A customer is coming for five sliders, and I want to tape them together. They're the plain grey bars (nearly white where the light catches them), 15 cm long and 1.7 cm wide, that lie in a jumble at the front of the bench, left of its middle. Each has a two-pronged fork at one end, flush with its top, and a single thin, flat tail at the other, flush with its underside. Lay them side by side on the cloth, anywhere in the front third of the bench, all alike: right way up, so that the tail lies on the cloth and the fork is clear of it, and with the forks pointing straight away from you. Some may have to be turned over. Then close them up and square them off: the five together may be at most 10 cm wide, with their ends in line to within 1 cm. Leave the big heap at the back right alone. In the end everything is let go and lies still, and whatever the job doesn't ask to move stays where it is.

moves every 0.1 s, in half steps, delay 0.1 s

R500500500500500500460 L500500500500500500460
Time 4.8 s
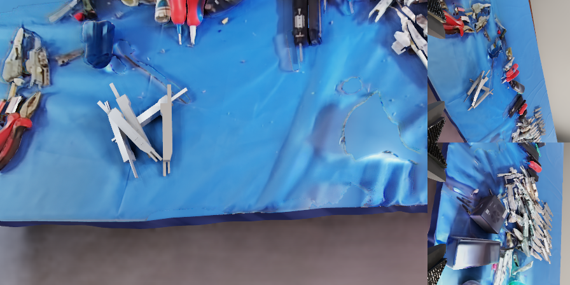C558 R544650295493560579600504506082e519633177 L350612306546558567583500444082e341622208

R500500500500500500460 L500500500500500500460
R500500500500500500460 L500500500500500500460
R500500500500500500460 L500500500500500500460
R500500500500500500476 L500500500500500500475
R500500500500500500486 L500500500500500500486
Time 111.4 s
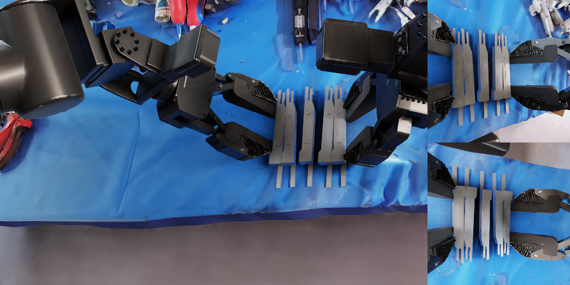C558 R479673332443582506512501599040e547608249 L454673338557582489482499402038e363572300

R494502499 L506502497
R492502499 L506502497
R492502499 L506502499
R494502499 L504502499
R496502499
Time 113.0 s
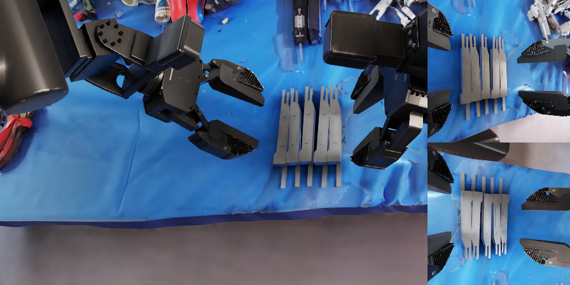C558 R482669330442581506512502599054e550606248 L451668338557581489482498402055e360569298

R509464505 L494468503
R507464503 L494468503
R507464503 L494466503
R507474505 L496476503
R505486505 L498488502
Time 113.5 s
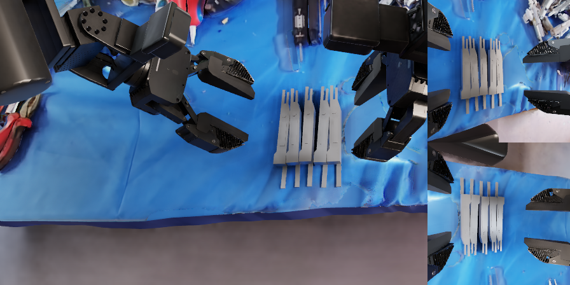C558 R484662330442581506513502599054e552604248 L450661339557582489482499402055e358566297

R503494504 L500496500
R502494502 L500496500
R502494502 L500496500
R502494502 L500496500
hold
hold
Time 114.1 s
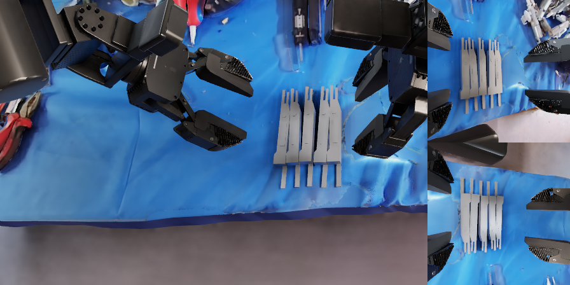C558 R484661330442581506513501599054e552603248 L450661339557582489482499402055e357565297

hold
hold
hold
hold
hold
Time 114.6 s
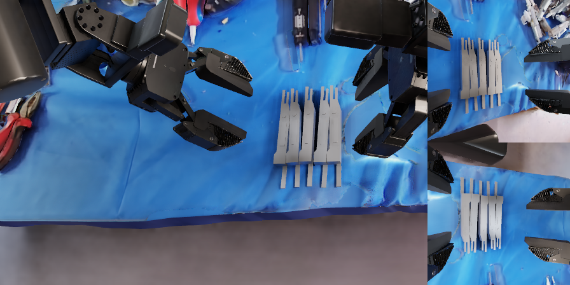C558 R484661330442581506513501599054e552603247 L450661339557581489482499402055e357565297

hold
hold
hold
hold
hold
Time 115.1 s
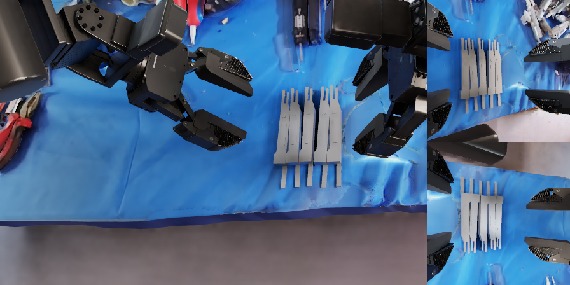C558 R484661330442581506513501599054e552603247 L450661339557581489482499402055e357565297

hold
hold
hold
hold
hold
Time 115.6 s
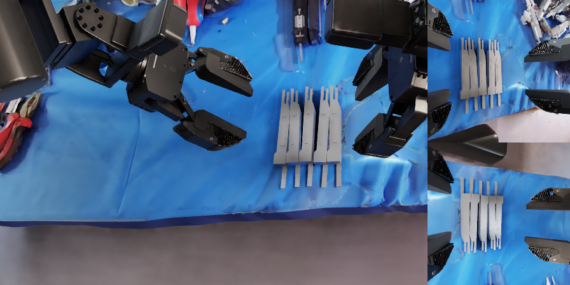C558 R484661330442581506513501599054e552603247 L450661339557581489482499402055e357565297

done
